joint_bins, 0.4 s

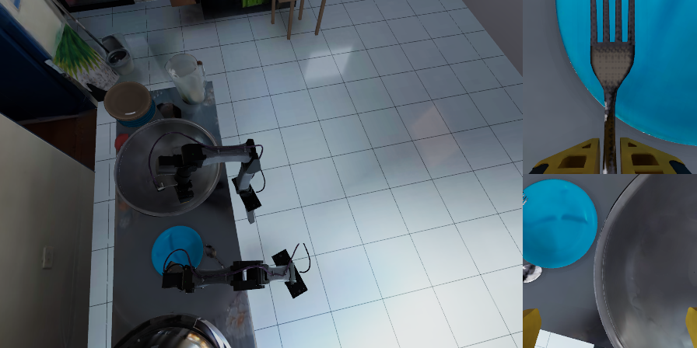R joints -13 77 98 -83 -6 -11, 275 -277 325, 48 0 -87, 0 -100 0, 93. L joints -24 121 92 -41 4 29, 433 20 67, 28 -21 -94, -80 -59 -11, 9. Camera 125 181 1302, -18 -34 -93, -88 47 0

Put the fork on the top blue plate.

128 128 128 128 128 128 255 110 158 169 117 125 123 0
